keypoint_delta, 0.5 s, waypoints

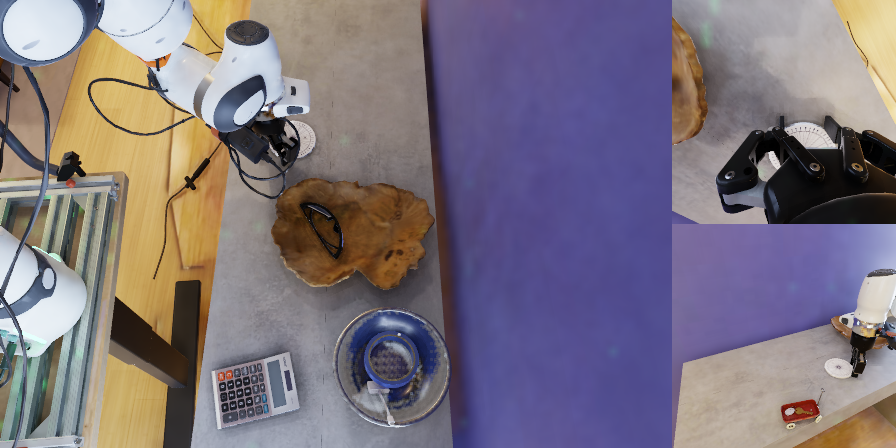R -137 928 646, 2 100 1, -75 1 67, 61. Camera 937, 0 89 45, 100 0 0

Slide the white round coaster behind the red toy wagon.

R524501529492500501499499495
